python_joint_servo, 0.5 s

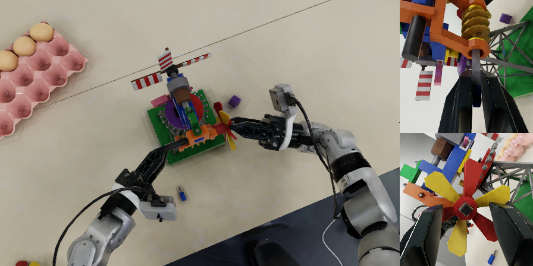R joints -43 -32 15 47 72 40 71, 332 -78 107, 40 88 26, 49 3 -87, 44. L joints -36 54 -42 3 28 -26 6, 325 58 112, 58 -80 -14, -25 -1 -97, 8. Camera 141 53 829, 26 -9 -96, -33 -94 0
right.servo_j([-0.750, -0.565, 0.263, 0.821, 1.264, 0.694, 1.236])
right.gripper.move(0.044)
left.servo_j([-0.632, 0.941, -0.726, 0.061, 0.489, -0.447, 0.108])
left.gripper.move(0.008)

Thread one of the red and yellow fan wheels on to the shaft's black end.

right.servo_j([-0.760, -0.565, 0.267, 0.837, 1.257, 0.686, 1.251])
right.gripper.move(0.049)
left.gripper.move(0.000)
